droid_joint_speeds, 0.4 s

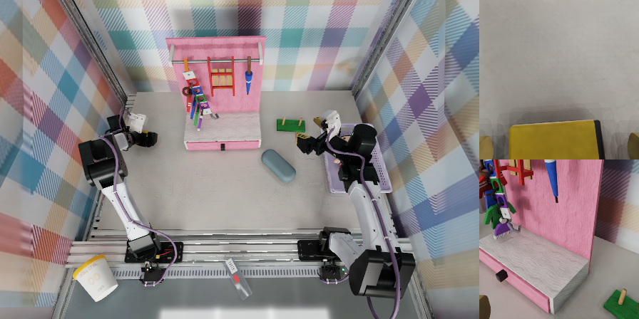R joints -5 56 44 -2 -45 -10, 324 -218 302, 76 63 -18, 64 -77 0, 81. L joints 21 124 76 -2 25 28, 511 421 21, 68 -20 -70, -28 -96 -1, 74. Camera -161 1 954, 50 0 -87, -1 -100 -1

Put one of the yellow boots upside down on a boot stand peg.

[0.00, 0.00, 0.00, 0.00, 0.00, 0.00, 0.12, 0.00, 0.00, 0.00, 0.00, 0.00, 0.00, 0.20]
